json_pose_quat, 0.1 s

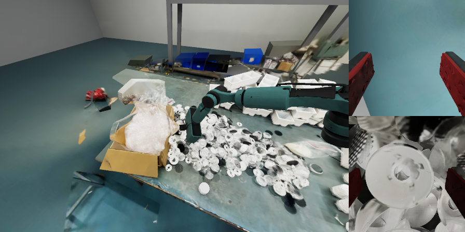R 753 -66 81, 17 21 -96, 98 0 18, 60. L 504 724 290, 7 73 -68, 25 -67 -70, 46. Base. Camera 390 -1 600, 70 0 -72, 0 -100 0
{"right": {"position": [0.753, -0.066, 0.081], "rotation": [0.013, -0.695, -0.706, -0.138], "gripper": 0.060}, "left": {"position": [0.504, 0.724, 0.290], "rotation": [0.392, -0.911, -0.103, -0.081], "gripper": 0.046}, "base": [0.000, 0.000, 0.000]}

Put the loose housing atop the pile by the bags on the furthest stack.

{"right": {"position": [0.751, -0.066, 0.080], "rotation": [0.014, -0.695, -0.706, -0.134], "gripper": 0.037}, "left": {"rotation": [0.391, -0.911, -0.104, -0.081], "gripper": 0.045}}
